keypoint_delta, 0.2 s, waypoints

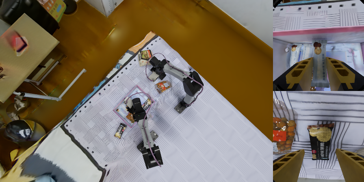R 181 1048 275, 0 100 -1, -74 1 67, 77. L -59 1010 12, -47 82 33, 66 8 75, 30. Camera 1085, 0 99 12, 100 0 0

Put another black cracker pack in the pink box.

R502520501503500498496500503 L500526501497499497503500504
